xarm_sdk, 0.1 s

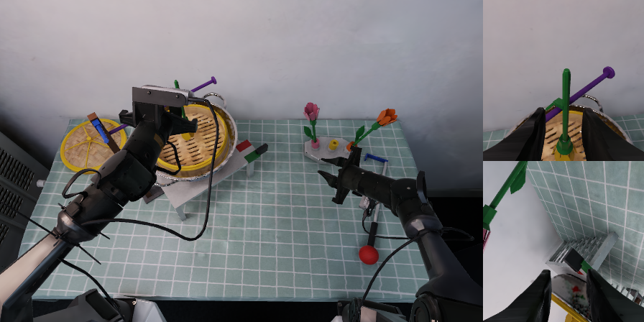R 344 -231 188, 64 50 -58, -76 27 -59, 25. L 381 137 397, 94 -9 -34, -11 -99 -6, 27. Camera -17 -15 849, 50 1 -87, 1 -100 0
right.set_servo_cartesian([343.8, -230.8, 187.6, -134.7, 33.7, -80.4])
right.set_gripper_position(208)
left.set_servo_cartesian([380.7, 137.1, 396.9, -169.7, -69.9, -16.2])
left.set_gripper_position(227)

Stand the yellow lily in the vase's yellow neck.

right.set_servo_cartesian([343.8, -230.7, 187.7, -134.6, 33.7, -80.4])
right.set_gripper_position(218)
left.set_servo_cartesian([387.8, 136.2, 394.6, -170.1, -70.0, -15.8])
